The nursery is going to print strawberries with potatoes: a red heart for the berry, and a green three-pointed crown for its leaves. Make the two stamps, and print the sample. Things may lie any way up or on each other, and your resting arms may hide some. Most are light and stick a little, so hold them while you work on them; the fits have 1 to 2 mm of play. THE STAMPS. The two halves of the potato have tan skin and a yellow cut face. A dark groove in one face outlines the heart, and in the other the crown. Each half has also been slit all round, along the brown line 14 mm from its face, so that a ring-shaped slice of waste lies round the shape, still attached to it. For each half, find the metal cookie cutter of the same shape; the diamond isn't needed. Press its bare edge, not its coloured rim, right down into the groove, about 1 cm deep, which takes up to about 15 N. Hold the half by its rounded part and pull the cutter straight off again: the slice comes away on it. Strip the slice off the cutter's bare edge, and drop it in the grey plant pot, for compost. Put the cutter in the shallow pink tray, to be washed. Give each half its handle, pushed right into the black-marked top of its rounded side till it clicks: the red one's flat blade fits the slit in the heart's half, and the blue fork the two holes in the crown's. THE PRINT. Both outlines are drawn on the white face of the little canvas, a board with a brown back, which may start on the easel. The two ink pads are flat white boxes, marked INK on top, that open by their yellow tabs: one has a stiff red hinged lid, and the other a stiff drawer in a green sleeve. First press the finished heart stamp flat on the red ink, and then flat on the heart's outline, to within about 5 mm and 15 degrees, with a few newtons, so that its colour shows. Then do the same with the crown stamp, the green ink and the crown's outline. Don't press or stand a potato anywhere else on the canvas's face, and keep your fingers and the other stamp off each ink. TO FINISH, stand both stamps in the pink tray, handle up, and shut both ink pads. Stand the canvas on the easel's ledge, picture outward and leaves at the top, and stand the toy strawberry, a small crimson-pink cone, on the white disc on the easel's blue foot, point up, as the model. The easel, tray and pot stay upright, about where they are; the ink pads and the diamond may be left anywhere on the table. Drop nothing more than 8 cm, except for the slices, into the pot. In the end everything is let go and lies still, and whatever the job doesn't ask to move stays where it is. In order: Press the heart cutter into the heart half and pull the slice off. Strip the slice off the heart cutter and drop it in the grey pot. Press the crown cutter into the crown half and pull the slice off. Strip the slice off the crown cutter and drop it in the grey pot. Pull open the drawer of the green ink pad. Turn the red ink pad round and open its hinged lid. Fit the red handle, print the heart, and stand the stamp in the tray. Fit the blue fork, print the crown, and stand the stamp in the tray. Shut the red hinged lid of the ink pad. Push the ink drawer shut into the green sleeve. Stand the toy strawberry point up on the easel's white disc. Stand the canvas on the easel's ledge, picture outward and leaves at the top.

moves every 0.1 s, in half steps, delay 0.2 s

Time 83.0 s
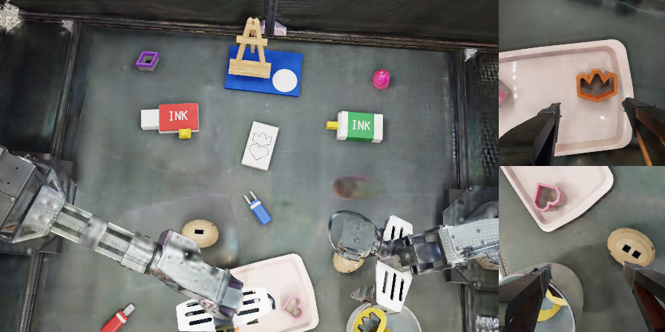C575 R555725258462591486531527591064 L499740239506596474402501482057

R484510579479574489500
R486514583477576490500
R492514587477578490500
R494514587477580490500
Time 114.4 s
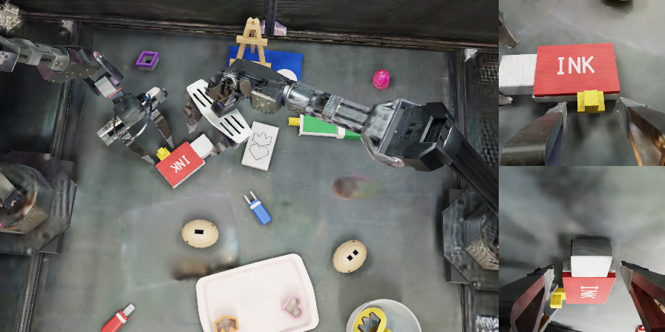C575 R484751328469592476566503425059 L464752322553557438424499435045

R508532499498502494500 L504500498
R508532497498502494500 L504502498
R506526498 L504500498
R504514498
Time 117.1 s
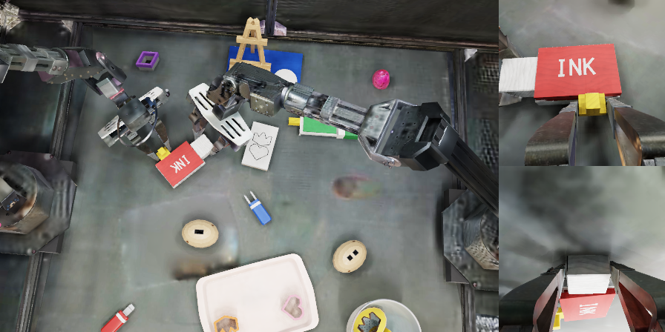C575 R485755328471592475565500424038 L465751322550564441423500436024

R510526499 L513460479534504524500
R512526497500498494490 L516462477534504524500
R512524497500498494490 L518462475534506524500
R512526499500500494490 L524466474536506524500
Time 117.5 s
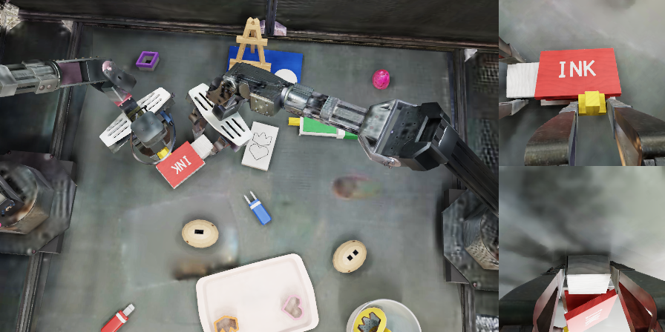C575 R485755328471592475565500424038 L466744320535584459425499434024

R512526499500500494490 L526468472536508524500
R514524501500500494490 L530472470536508524500
R514526501500500494490 L532474468534508524500
R512524501500500494490 L536478465534508524500
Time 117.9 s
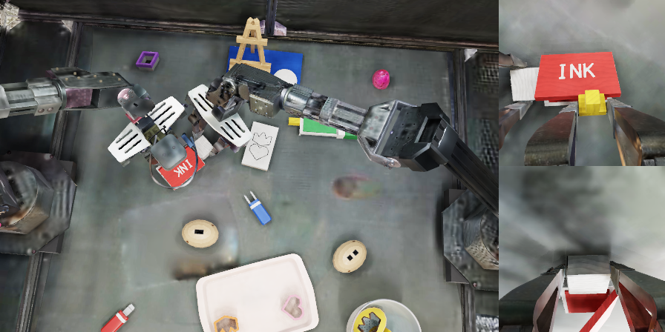C575 R485755327471592475566500425038 L468740316519595477425499434024

R512524501 L537482463534508524500
R514524499500500494490 L537490461534506524500
R512524501500500494490 L537494461534506524500
R512524501500500494490 L535500461532508522500
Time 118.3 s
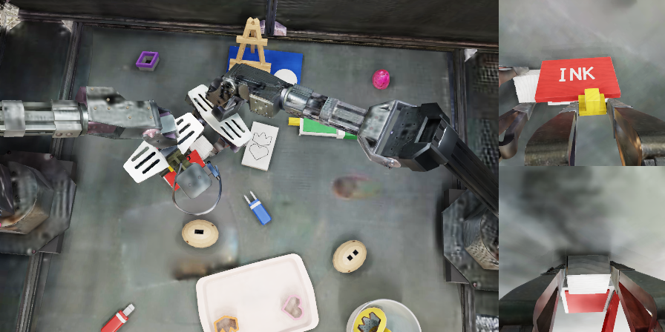C575 R485755327471592475566500425038 L471737313504600494425499434024

R512524501500500494490 L534504466527506520500
R512524501500500494490 L528506472521506517500
R510518501 L523508478517504513500
R508512503500500496490 L519508483515504509500
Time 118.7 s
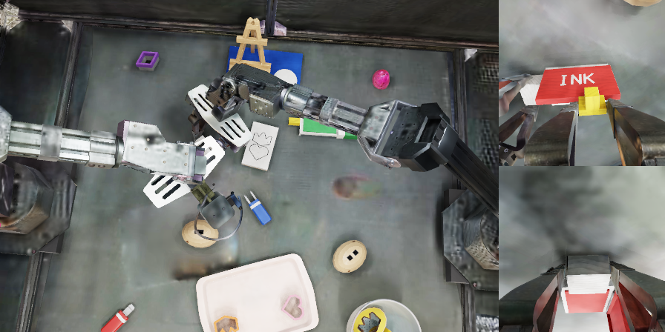C575 R485755327471592475566500425038 L476737307487598515424499435024

R506508504500500498490 L517506485515502507500
R502502504 L515506487513502509500
R500498504500500502490 L515508487513502509500
R500498504 L513504489510500505500
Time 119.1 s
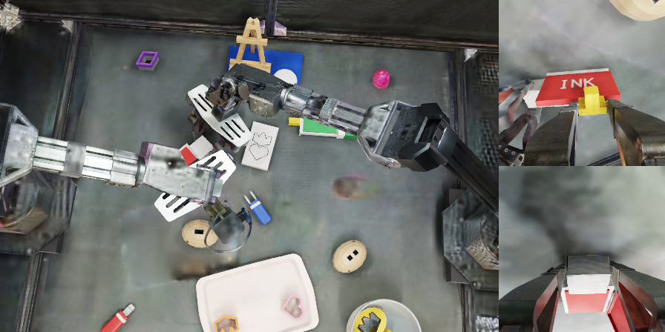C575 R485755327472593475566500425038 L479738304480595523423499436024

R500498506 L511504491506500502500
L510502495
L508500495
R502498506 L508500495
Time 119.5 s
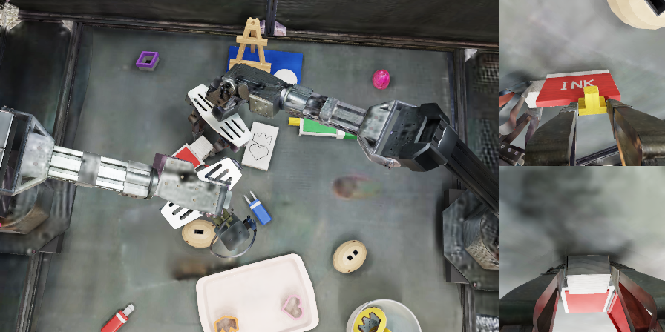C575 R485755327472593475566500425038 L480739303476593528423499436024

R502498506 L508500497
L506500496
R500498504 L506500498
R502498504 L506500496
R502498504 L506500498
L506500498
L506500498
R502500504 L508500497
L506500498
L506500498
L506500498
R500500504 L506500498
L506498498
L506500500
L506498498
L506500500
L506500498
L504498498
L504498500
L504498500
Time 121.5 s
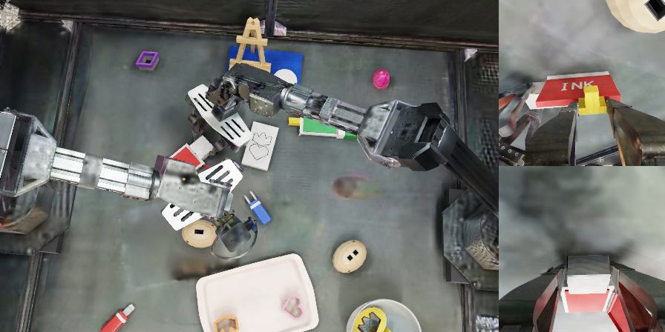C575 R485755327471592475566500425038 L480739303476593528423499436024

R500498502 L494502506500500502500
R500500500 L489504511500498504500
R500500500500500500515 L489504509500498504514
R500498500500498500515 L489504509500498504513
R502502500500498500512 L489504509500498504509
R495498492 L489502511
R493498484 L487502509
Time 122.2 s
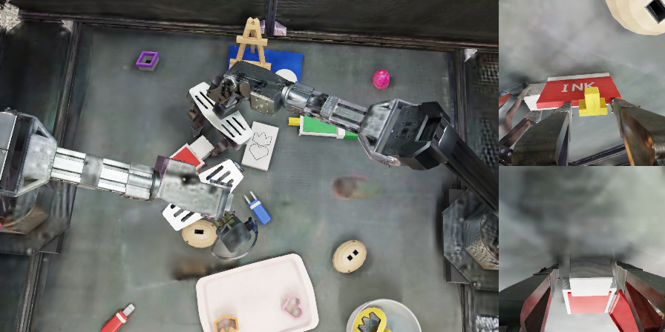C575 R485755329471593475565500424050 L480739303476593528423500436035

R495498484 L489502509
R495498488 L489500509
R504470498 L501470490502498500500
R517438511 L514440469504496498500
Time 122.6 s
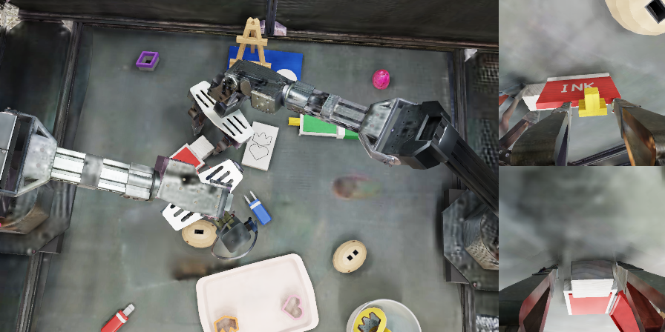C575 R485755329471593475565500424051 L480739303476593528423499436036

R517430517 L516436449511488491500
R515436519 L513444433515484487500
R513464517 L498470418523476482507
R507476514 L488486411530470478507
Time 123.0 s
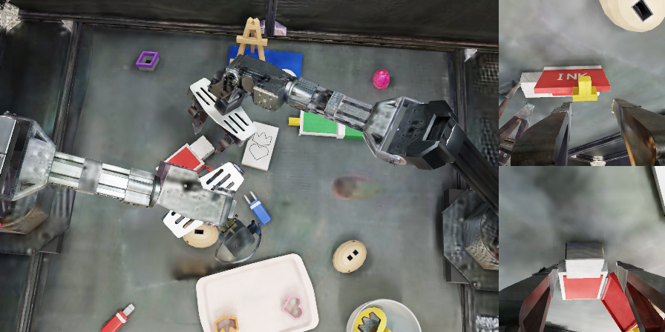C575 R487749328472592474567499426051 L480734300473591530426501432036

R505484508 L479498403534468470500
R504488506 L473506400538466465500
R505488508 L463510400537466459500
R505488510 L455512403539466455500
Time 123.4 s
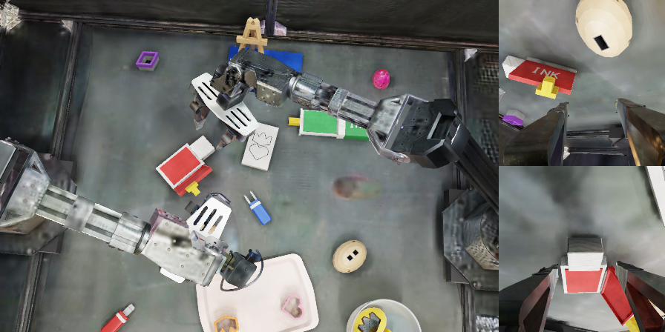C575 R488746329472592474567499425051 L477731284479588543446526420042

R503492508 L449512405534468447500
R504496504 L445510410532470442500
L444508414526472436500
L442506418523474434500
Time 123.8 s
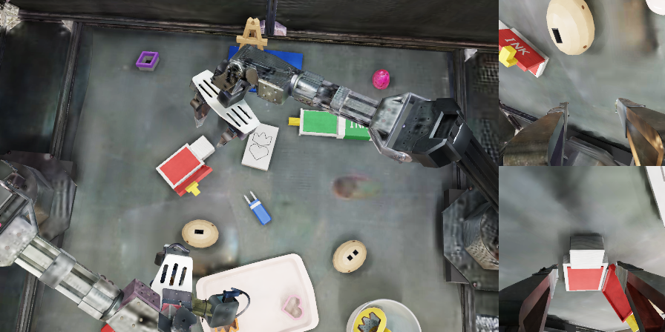C575 R488745330471592474566500425051 L469734266492580559479556420042

L440504424517478431500
L439504428511482429500
L437502434503484428500
L437502436499486426500
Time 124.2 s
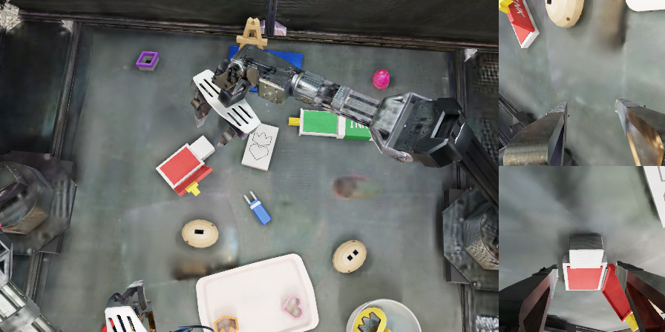C575 R488745330471592474566500425051 L460735253509572568516567427042

L440500442493490428500
L442500448491494434500
L449496458488496443500
L453496465486496449500
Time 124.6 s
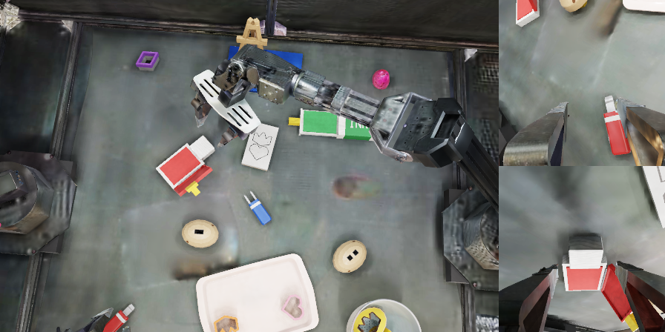C575 R488745330472592474566500425051 L448736241535562570555547431042

L458498469485498455500
L462498473485500457500
L466514476485502465500
L471526480488502469500
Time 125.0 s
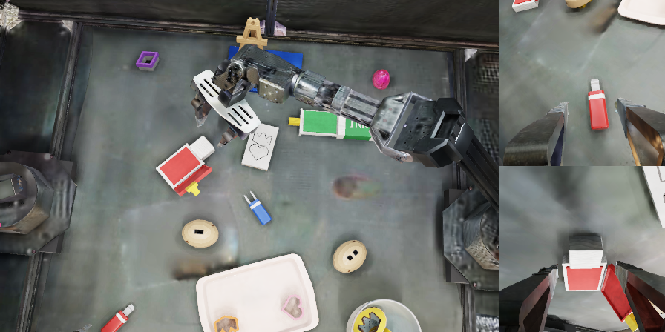C575 R488745330472592474566500425051 L440737234551556566568520430042

L481554487493502480500
L487574491495504488500
L494554496500502494500
L496524498
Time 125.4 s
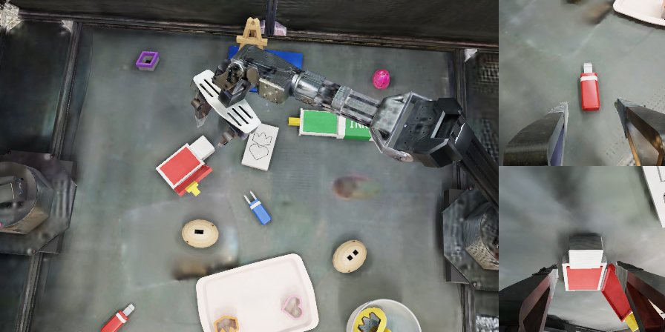C575 R488745330472592474566500425051 L436744231559552562571503429042

L498504498
hold
hold
L498498496
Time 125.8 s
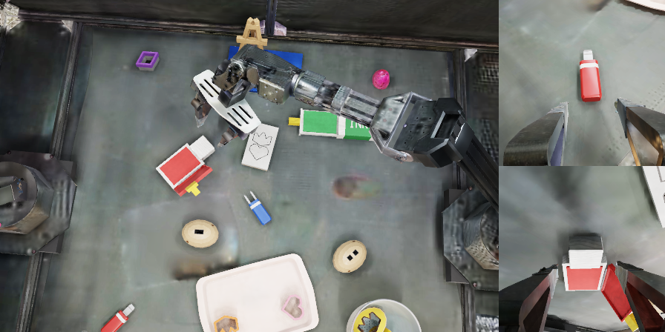C575 R488745330472592474566500425051 L435749231560551562571502429042

L498498498
hold
hold
hold
hold
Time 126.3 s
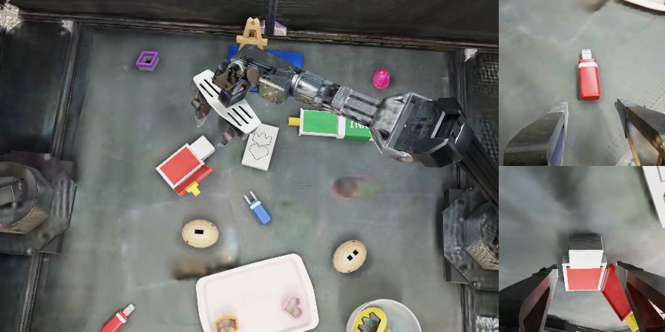C575 R488745330472592474566500425051 L435749231561550561570502429042

L520514521
L539528539502500498500
L545532543
L545532541
L530520524
L517512513
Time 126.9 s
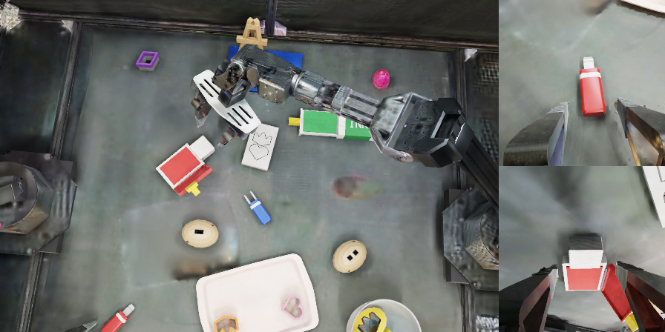C575 R488745330472592474566500425051 L440752236562549561569501428042

L508506505
L504504506
L504504506
L504502504
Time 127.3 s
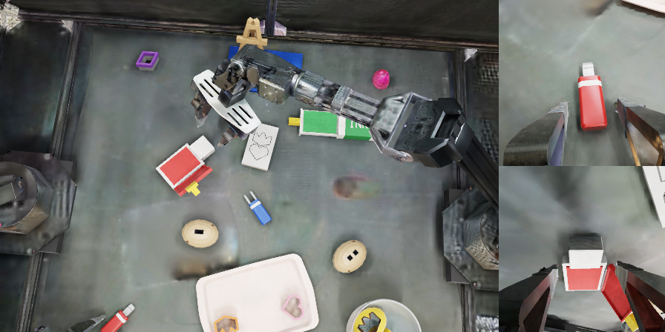C575 R488745330472592474566500425051 L442754238562549561569501428042

L504502504
L502502504
hold
hold
L500502502498498500460
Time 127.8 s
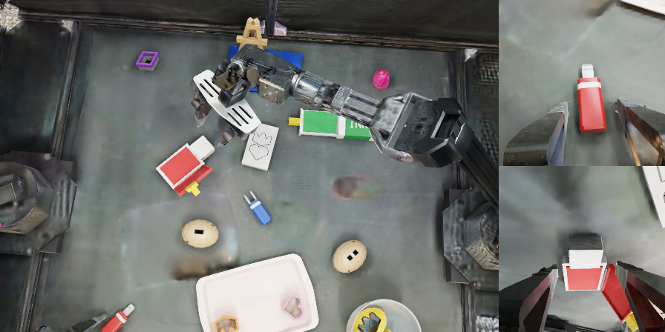C575 R488745330472592474566500425051 L443754238562549561570501428042

L500502502498500500460
L498502502500500502472
L498502500500500502479
L498500500500500502479
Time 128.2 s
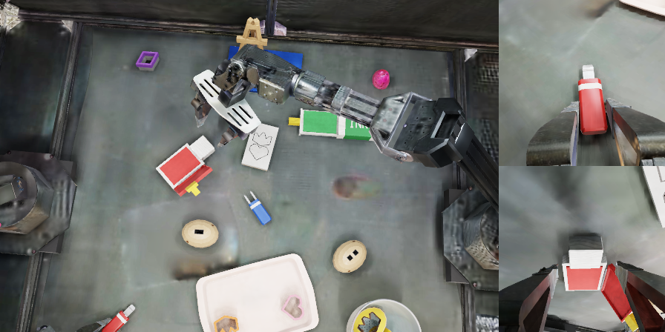C575 R488745330472592474566500425051 L443754238562549561570500428022

L498500500500500502479
R527472512508490501500 L496454500
R556444524516480505500 L498408500
R583418536523476506500 L502374506498496504490
R597414541525474506500 L505366514499492508490
R613418534526470504500 L514418533497480520490
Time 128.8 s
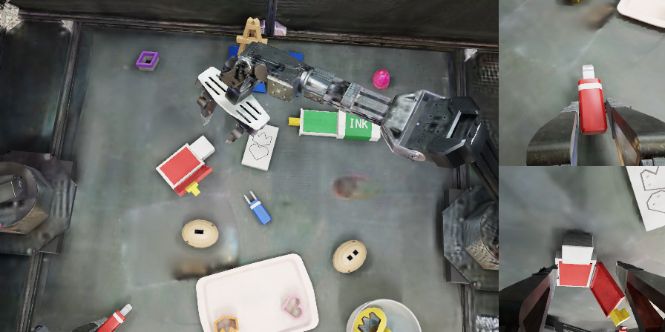C575 R494739331472593477573505432051 L443746239561550562570503429022

R622424525526468502500 L519470545494470532490
R635432514528464500500 L522502549491464539490
R645438508528464500500 L521510547485462543490
R650450495528462498500 L519512537479464542490
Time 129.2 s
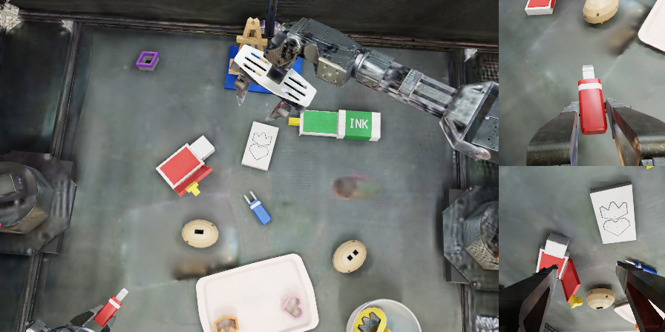C575 R513723336473595487585518450051 L445735246543558569577515439022

R654462491528462496500 L519510535475464540490
R647480483526464494500 L516506525472468536490
R639492478524466492500 L517502519468470532490
R619504476519470491500 L515498511470474524490
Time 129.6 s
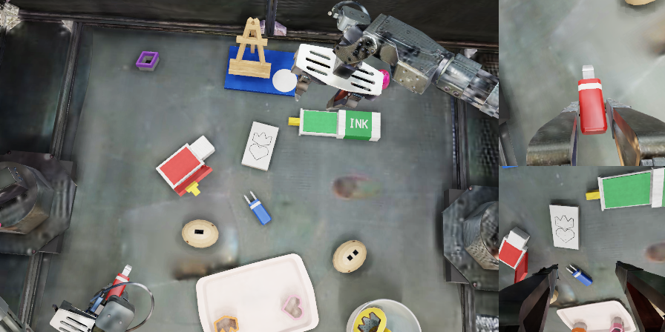C575 R540711335474597498594525477051 L447738256509572569583533455022

R603512477515476491500 L516494505473478518490
R569516485510484493500 L518492501471480516490
R544518493504490494500 L522492504467478516490
R520520501500496494500 L535488508457472515490
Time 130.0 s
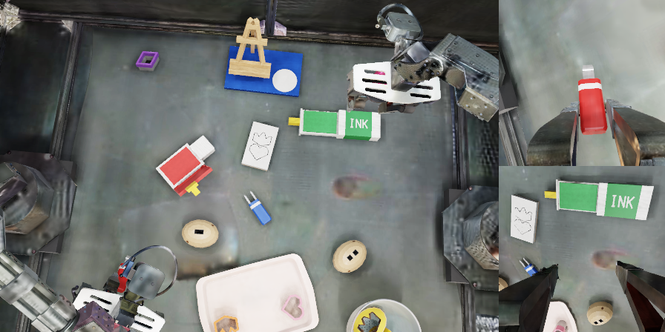C575 R559709330476597505597524497051 L448740259486580558584541463022

R508520503 L541486509451468516490
R504518506 L553478510444466508490
R502518506 L561474510442466502490
R502516506 L571466515439466494490
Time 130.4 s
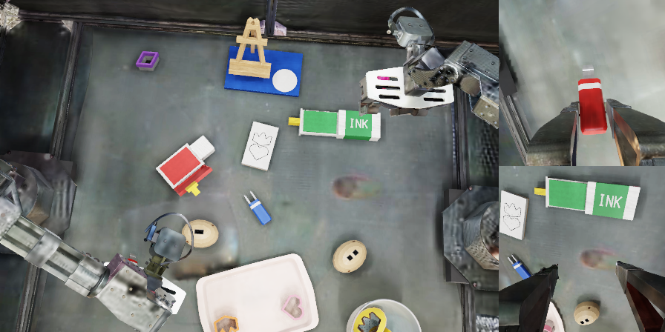C575 R564709329477597507597523502051 L453740263465589530584544467022

R502516504 L580460520439466488490
R500512504 L584454528446468480490
R500508502 L584452530452470475490
L579450532460474473490
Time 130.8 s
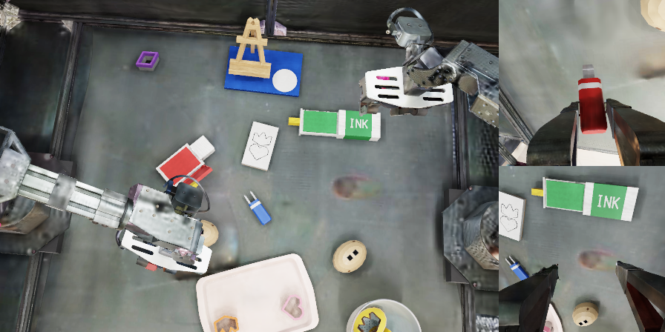C575 R564710329478597507598522502051 L463736267464593490590533472022

L573452535466476472490
L569452537470478472490
L567450539474480470490
L550472529482486477490
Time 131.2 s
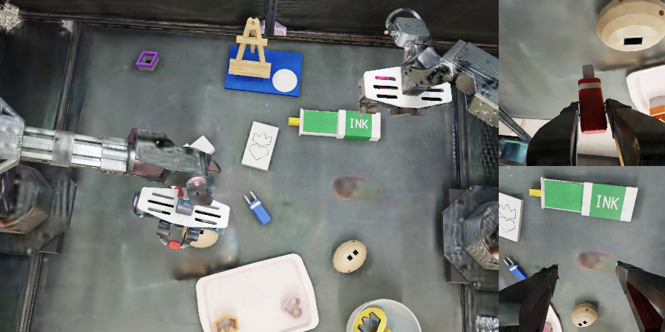C575 R564711330479598506598521502051 L474731274479590463597515482022

L537492513489492483490
L526508504495496486490
L520520505495496490490
L512514503498498494490
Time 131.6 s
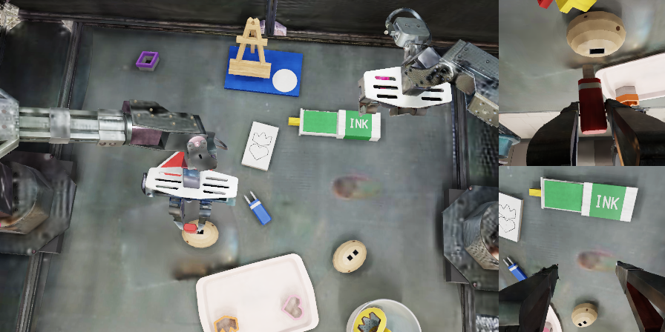C575 R564711330479598506598521502051 L481728280493588453599503490022

L508506499
L506498496
L506498494
L506500496
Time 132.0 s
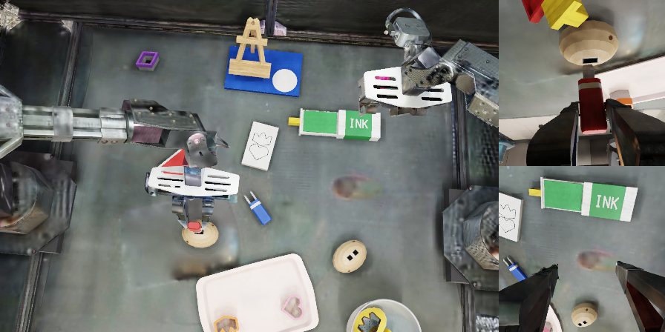C575 R564711330479598506598521502051 L483730281496588452600500491022

L506498496
L504496498
L504498496
L504496498
L504498498
L502496498
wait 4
L502504500
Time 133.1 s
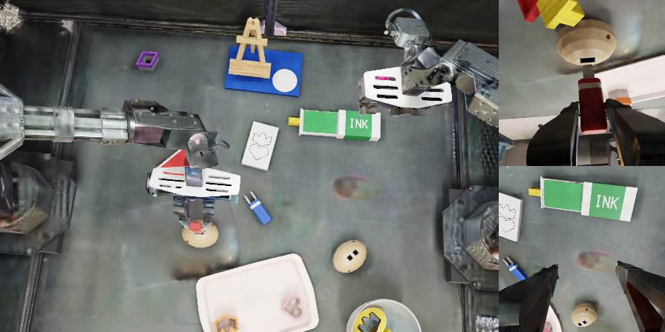C575 R564711329479598506598521502051 L483730281496587451600499491022

L502510500
L500514500
L498516500
L496520500
L494526500
L492528499
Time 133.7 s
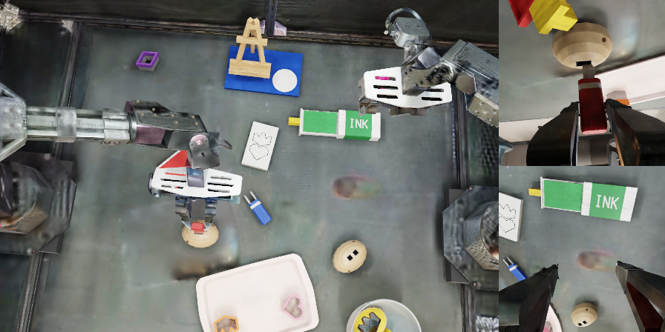C575 R564711329479598506598521502051 L484731281497588452600498491022

L490532501
L486538503501500508490
L484542503501500508490
L476548506503500512490
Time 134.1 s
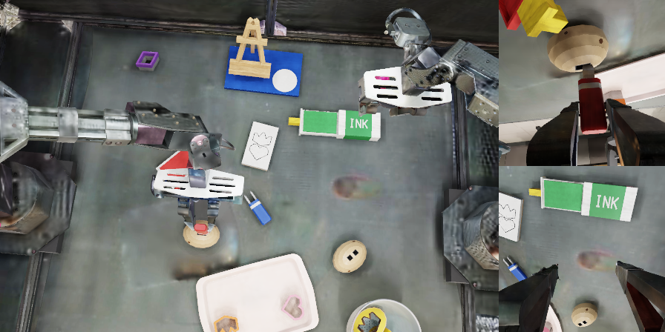C575 R564711330479598506598521502051 L486732280500587451599495491022

L472554506503500514490
L466554506503502516490
L500500500500500500490
L500500500
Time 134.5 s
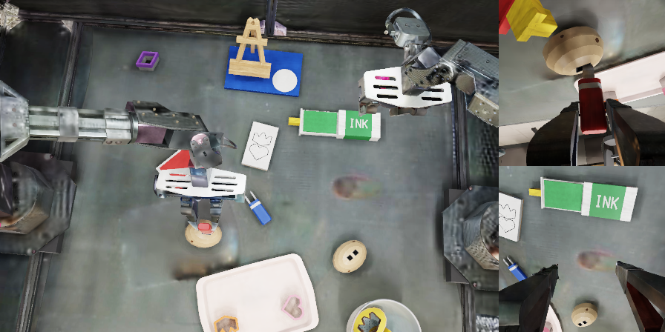C575 R564711330479598506598521502051 L488732281503587451599492492022

L496506500
L496506502
L488508501
L482506501501500508490
L482506501501500508490
L478508502501502510490
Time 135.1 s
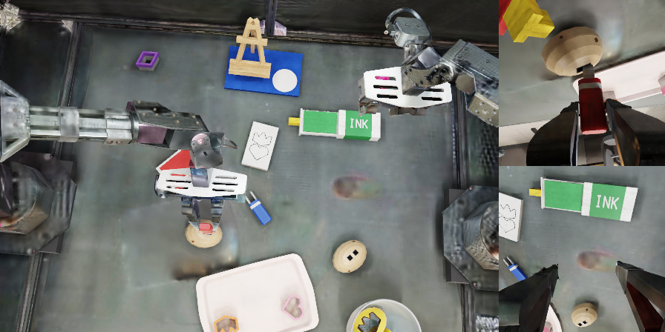C575 R564711330479598506598521502051 L488732281503587450599492492022

L476508502501500510490
L476508504503500508490
L478506502501500508490
L480504503501500508490
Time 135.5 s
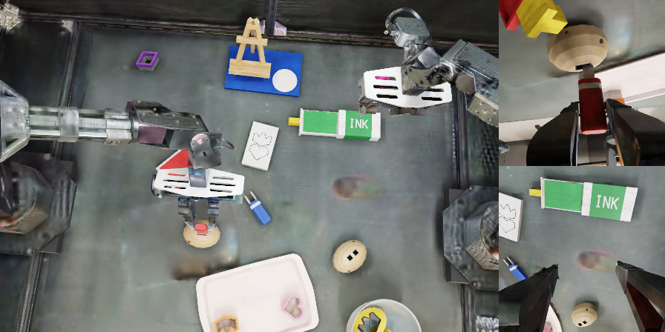C575 R564711330479598506598521502051 L486732280500587450600495491022

L484504501501498508490
L488504501
L490504501
L490504501
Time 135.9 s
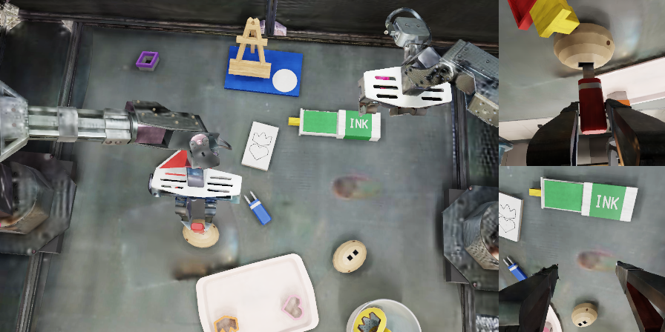C575 R564711330479598506598521502051 L484732281497587451600498491022

L492504501
L494502500
hold
hold
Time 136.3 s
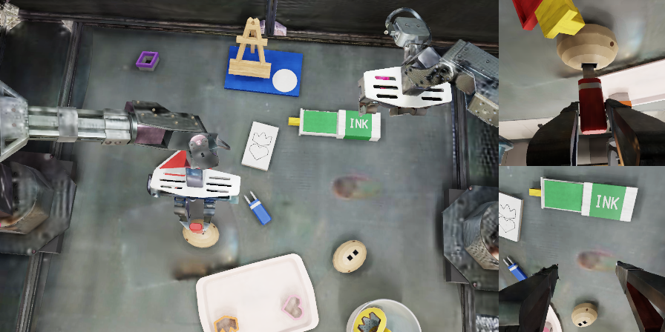C575 R564711330479598506598521502051 L483733281496587451600499491022

hold
hold
hold
hold
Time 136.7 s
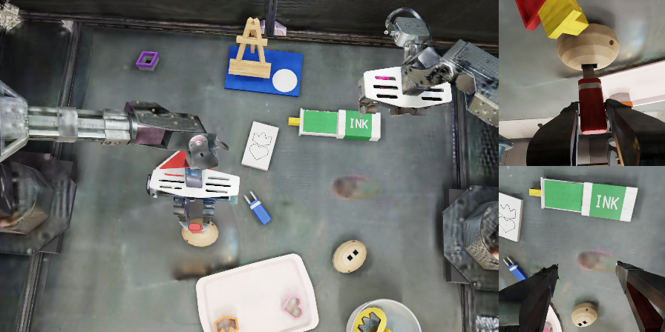C575 R564711330479598506598521502051 L483733281496587451600500492022

hold
L504500504502504500490
L506502506502508500490
L506508504500506500490
L504518500
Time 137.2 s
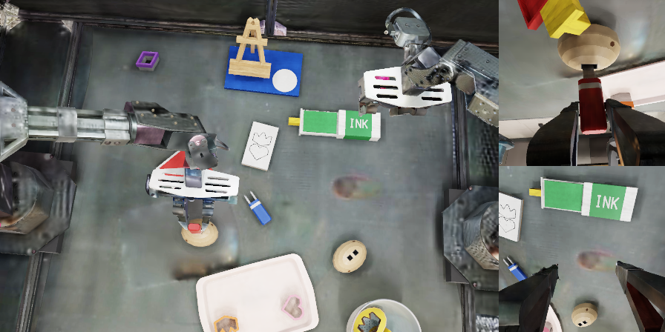C575 R564711330479598506598521502051 L482733281495587451600500491022

L502518500
L502522500
L500526500
L500526502
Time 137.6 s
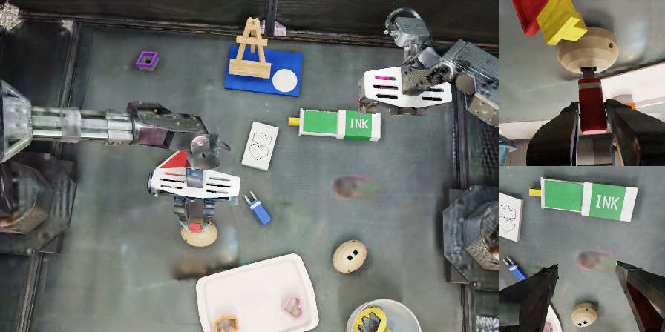C575 R564711330479598506598521502051 L483734281495587451599500489022

L500526504
L500522502500500502490
L496522504502502504490
L494522504
